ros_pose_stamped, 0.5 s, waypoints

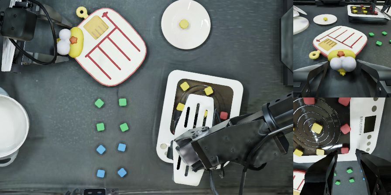R -183 -155 54, 1 0 -100, -98 18 -1, 31. L -10 58 18, -14 -88 -46, -99 14 4, 55. Camera -114 -1 884, 0 -11 -99, 0 -99 11
right_pose: {position: {x: -0.1832, y: -0.1551, z: 0.0538}, orientation: {x: -0.639, y: 0.769, z: -0.004, w: 0.003}}
right_gripper: {position: 0.0306}
left_pose: {position: {x: -0.0103, y: 0.0583, z: 0.0183}, orientation: {x: 0.569, y: -0.638, z: 0.328, w: 0.401}}
left_gripper: {position: 0.0554}

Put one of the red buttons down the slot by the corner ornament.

right_pose: {position: {x: -0.1834, y: -0.1554, z: 0.0445}, orientation: {x: -0.639, y: 0.769, z: -0.005, w: 0.003}}
right_gripper: {position: 0.0313}
left_pose: {position: {x: -0.0103, y: 0.0584, z: 0.0184}, orientation: {x: 0.569, y: -0.638, z: 0.328, w: 0.401}}
left_gripper: {position: 0.0143}
